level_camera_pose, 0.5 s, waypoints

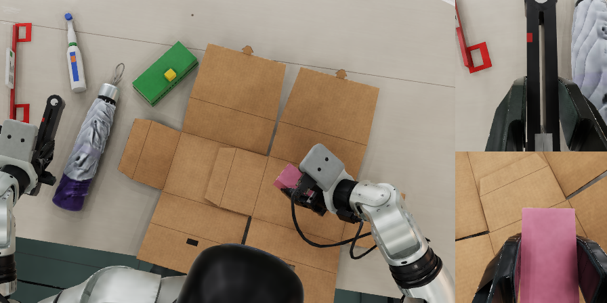R 109 859 139, -63 72 30, 59 19 78, 37. L -309 858 206, 13 70 70, 97 6 -25, 23. Camera 922, 0 98 22, 100 0 0
R527715285437572530559519578037 L423714302513570570597506475023

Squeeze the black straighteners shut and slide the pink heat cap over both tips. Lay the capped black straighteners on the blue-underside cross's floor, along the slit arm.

R526709289423559524554541573000 L434702299523554581590520462005
